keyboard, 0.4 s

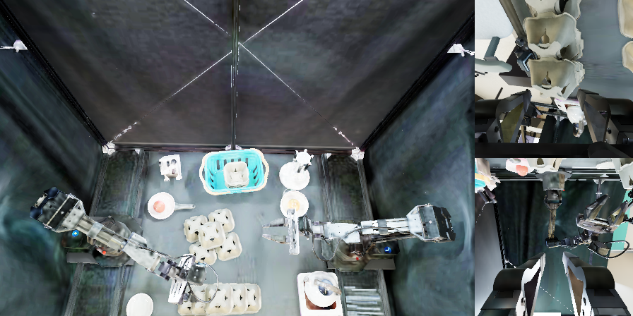R 117 1004 221, -100 2 2, -2 0 -100, 23. L -99 1082 44, 60 74 -31, 21 22 95, 60. Camera 1254, 2 90 44, 100 -2 0

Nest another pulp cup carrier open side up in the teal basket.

R> x1 L> d27 r7 s15 i8 q5 j21
